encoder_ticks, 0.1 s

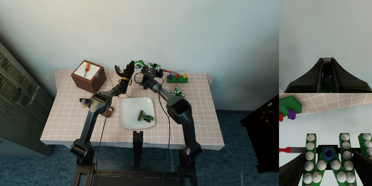R joints 35 121 -100 -63 49 -96, 530 -105 199, 82 -24 -52, 26 96 -2, 81. L joints -23 139 -93 -8 -54 -86, 605 42 184, 93 -32 18, -17 4 98, 12. Camera -190 -1 1019, 54 -1 -84, 1 -100 2
2450,3426,908,1329,2601,955,81,1785,3628,990,1963,1431,1066,12

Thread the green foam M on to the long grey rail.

2450,3426,908,1329,2601,955,80,1785,3628,989,1962,1431,1067,0
